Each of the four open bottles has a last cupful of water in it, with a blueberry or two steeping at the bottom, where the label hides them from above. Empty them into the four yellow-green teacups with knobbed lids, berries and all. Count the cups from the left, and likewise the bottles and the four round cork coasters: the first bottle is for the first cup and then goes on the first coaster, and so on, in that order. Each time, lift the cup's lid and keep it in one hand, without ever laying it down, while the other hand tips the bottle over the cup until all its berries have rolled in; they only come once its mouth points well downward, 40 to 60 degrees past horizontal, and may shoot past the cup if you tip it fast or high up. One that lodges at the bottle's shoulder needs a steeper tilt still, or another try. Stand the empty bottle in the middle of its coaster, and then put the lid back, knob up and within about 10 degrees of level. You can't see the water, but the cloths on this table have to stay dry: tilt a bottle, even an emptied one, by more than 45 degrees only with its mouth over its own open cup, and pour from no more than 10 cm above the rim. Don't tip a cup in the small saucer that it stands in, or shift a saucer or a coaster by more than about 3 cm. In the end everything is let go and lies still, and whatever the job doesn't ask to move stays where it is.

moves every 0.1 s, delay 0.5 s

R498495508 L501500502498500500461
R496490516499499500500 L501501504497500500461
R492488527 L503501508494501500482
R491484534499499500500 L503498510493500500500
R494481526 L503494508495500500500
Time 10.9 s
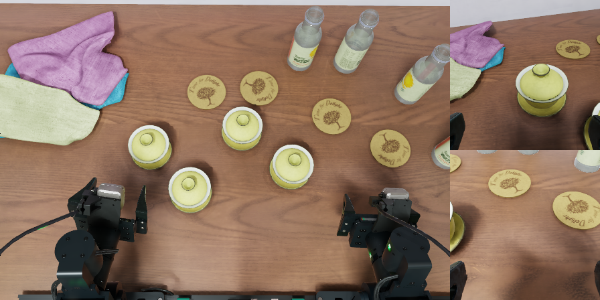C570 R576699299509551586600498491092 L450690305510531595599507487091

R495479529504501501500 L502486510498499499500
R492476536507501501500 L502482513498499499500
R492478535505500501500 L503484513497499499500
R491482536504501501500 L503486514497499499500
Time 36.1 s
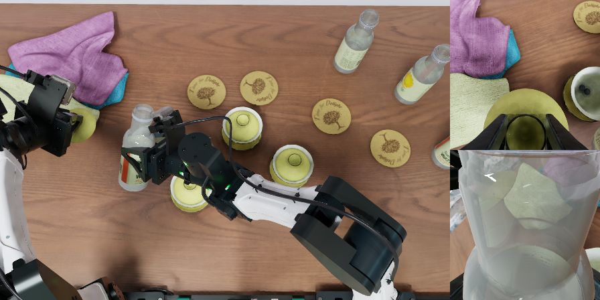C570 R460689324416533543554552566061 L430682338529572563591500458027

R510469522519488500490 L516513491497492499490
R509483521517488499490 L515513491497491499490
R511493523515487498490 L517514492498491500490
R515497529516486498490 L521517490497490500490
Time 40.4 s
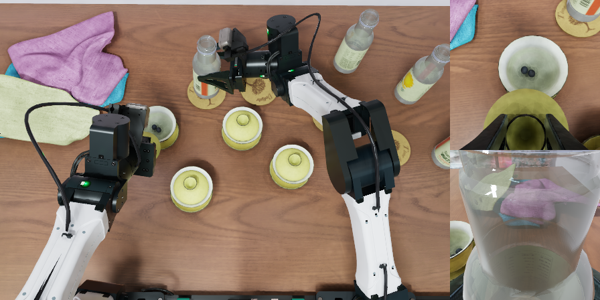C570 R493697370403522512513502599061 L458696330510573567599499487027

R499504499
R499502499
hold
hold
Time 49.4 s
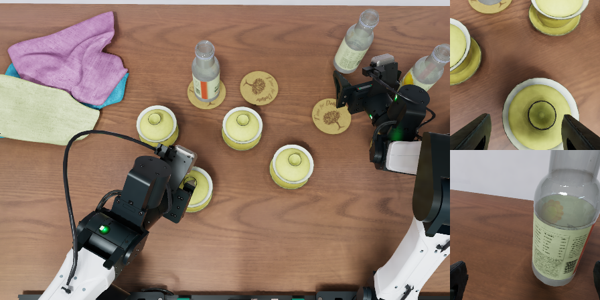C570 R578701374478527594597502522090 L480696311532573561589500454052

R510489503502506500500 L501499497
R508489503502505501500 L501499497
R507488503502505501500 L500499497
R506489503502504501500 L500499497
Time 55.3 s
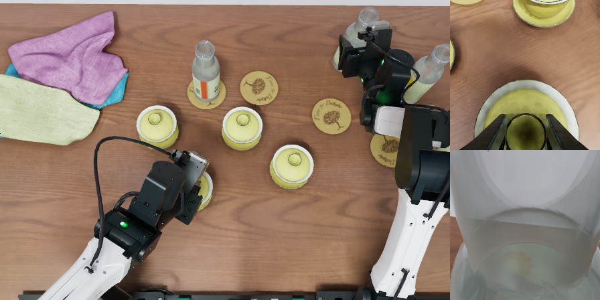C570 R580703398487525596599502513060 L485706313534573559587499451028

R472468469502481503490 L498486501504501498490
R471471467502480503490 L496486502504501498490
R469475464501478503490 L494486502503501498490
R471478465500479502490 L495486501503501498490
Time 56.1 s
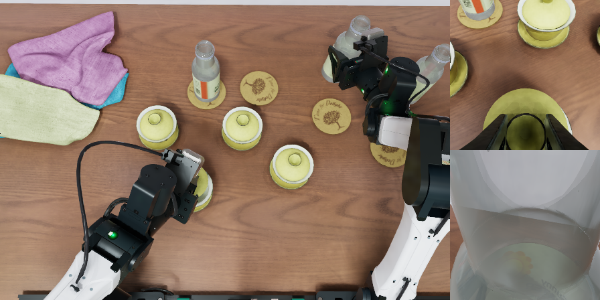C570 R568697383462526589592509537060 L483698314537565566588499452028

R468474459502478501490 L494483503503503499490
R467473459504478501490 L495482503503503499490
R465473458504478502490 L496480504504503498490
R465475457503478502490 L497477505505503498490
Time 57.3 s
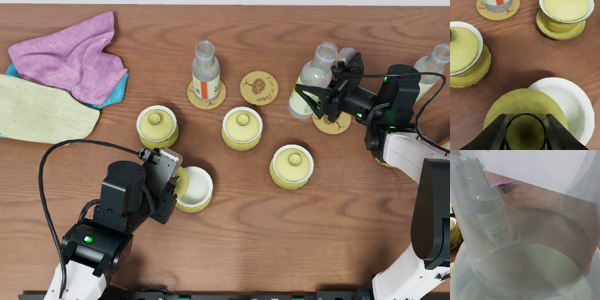C570 R545685356422526558563522575060 L475696313536567565588498452028

R468484455500481503490 L494480505504503499490
R476484463502484503490 L497480505504504499490
R477487463502484503490 L498480504504504499490
R476491460500484503490 L497480504504504499490
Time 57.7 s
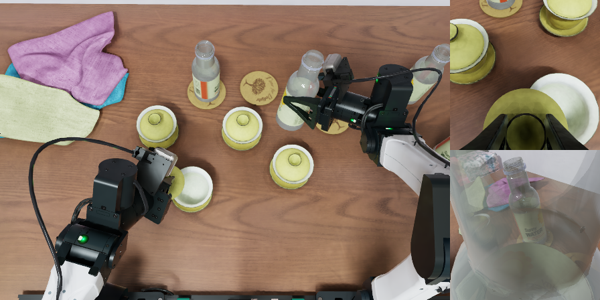C570 R536681346414526544550526583060 L472695312536568564588498453028

R471493454499482503490 L495481505503503499490
R479491462500485503490 L498482505504503499490
R481494462500485503490 L498481505504504500490
R481497459499485503490 L496482504503503500490
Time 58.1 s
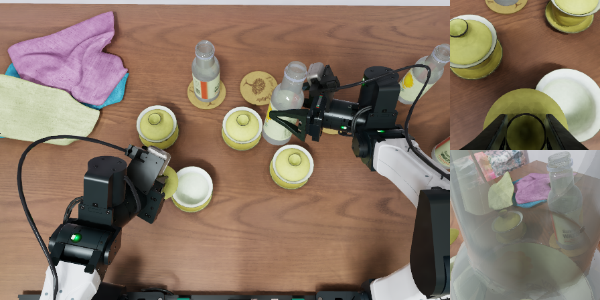C570 R529680338409526532539530587060 L469695312535569563588498452028

R476499453498483503490 L494482505504503500490
R483497462499486503490 L497483505504503499490
R485498463499486503490 L497484504503504499490
R484501461497485503490 L496484504503504500490
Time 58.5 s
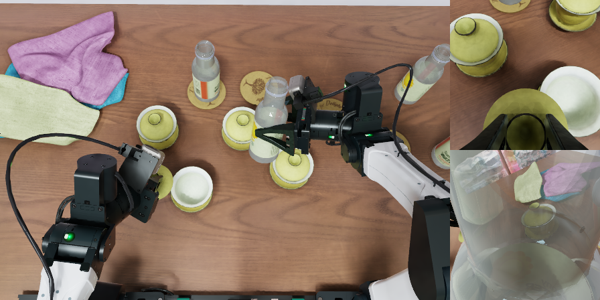C570 R521681328405527516525537589060 L467694312535570562588498453028

R479503455496483504490 L495483505503503500490
R478506454495482504490 L495483505503503500490
R480510454492482503490 L495484505503503500490
R481513457491483502490 L496484505503504500490
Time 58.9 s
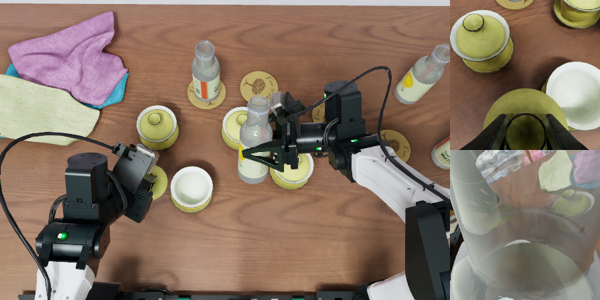C570 R515683319404528504516543589060 L464693312534571561588498453028

R481514461492484502490 L496484505503504500490
R483511465492485502490 L497484506504504500490
R486509469492487502490 L498484506504503500490
R488504476495489503490 L499485505504503499490
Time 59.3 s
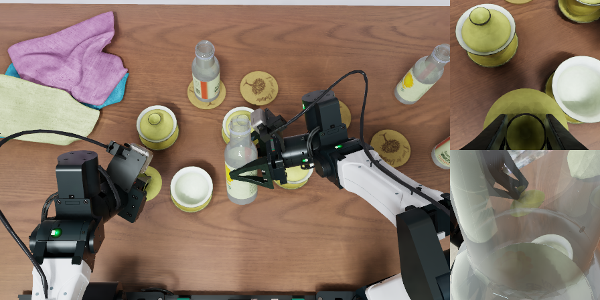C570 R506686305405528484500551586060 L461693311533573559588498453028

R492496486498492505490 L501485505504503499490
R493495489498493505490 L501485505504503499490
R493495490498493505490 L501485505504503499490
R493496489498493504490 L501484505504502499490
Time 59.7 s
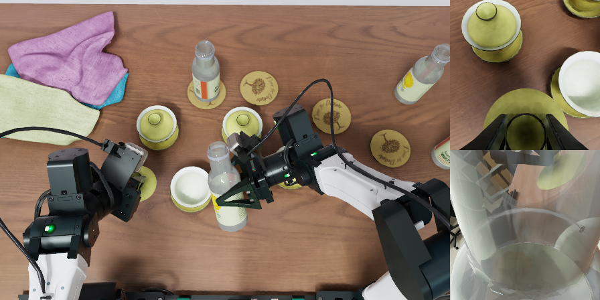C570 R501692296409529469492560579060 L459693311533574558588498452028

R494496490498493504490 L501485505504502499490
R494494491499494505490 L501485506504502499490
R494494492500494505490 L501485506504502499490
R494494491500494505490 L501485505504502499490
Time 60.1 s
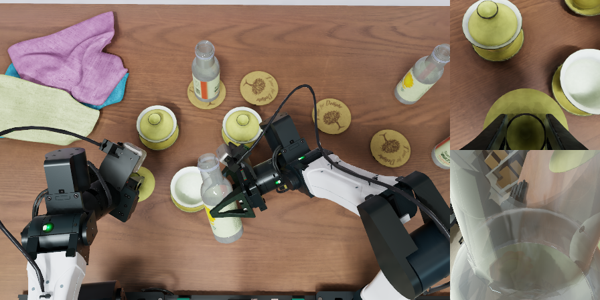C570 R499695293411528464489563577060 L458693311533575558588498452028

R495494492500495505490 L501488504504502499490
R497492494500496505490 L501493502
R498491496500497506490 L500497501
R499491498500497506490
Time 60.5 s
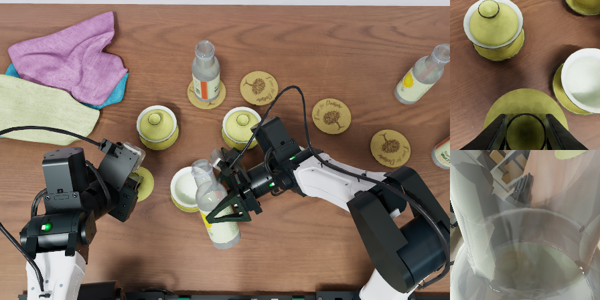C570 R497697290413529459487566574060 L458692312533574558588498452028

R500492497499497505490
R500492496499497505490
R500491497500497505490
R500491498500497505490
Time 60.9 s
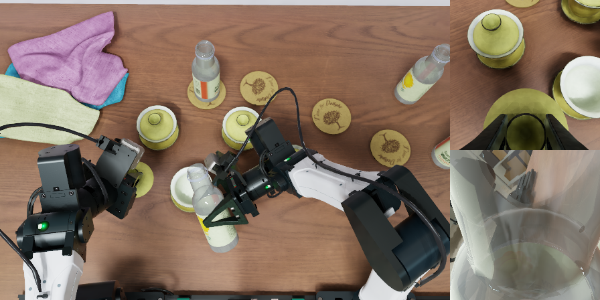C570 R496697289414529457485566574060 L458689313535572560587499450028

R500493498501498504490
R500496499
hold
hold
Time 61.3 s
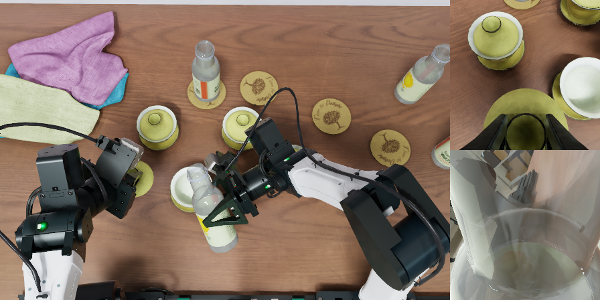C570 R496697289414527456484566573060 L458689313535572560587499450028

hold
hold
R502504497497501498490
R503508494493501496490
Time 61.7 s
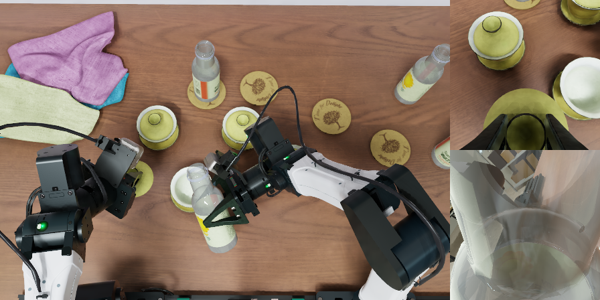C570 R496695288414525455480566573060 L458689313535572560587499450028

R506512489487502492490
R508515485481503489490
R507516484478503486490
R506515485475504484490
R505513486473504483490
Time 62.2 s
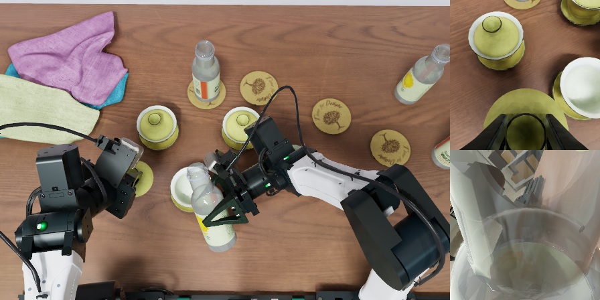C570 R495695289414524455480565573060 L458689313535572560587499450028

R506513486471505482490
R504510487471506482490
R504508487470506482490
R503504488469506481490
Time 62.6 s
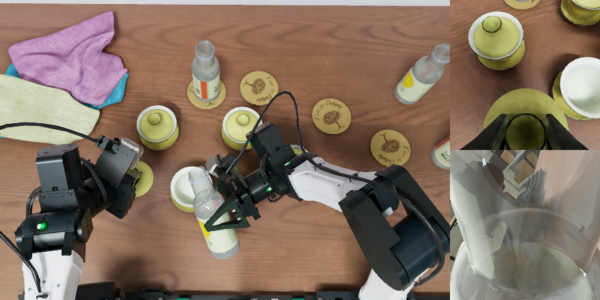C570 R496697286415525453487576564060 L458689313535572560587499450028

R502500489470507481490
R501496491471507482490
R500492491471507482490
R499489494472508482490
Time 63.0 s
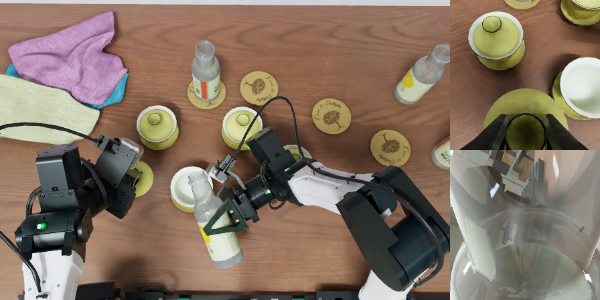C570 R496699284416525451500590544060 L458689313535572560587499450028

R499488495472508482490
R498488497472508482490
R497489498472508482490
R496488500472508482490
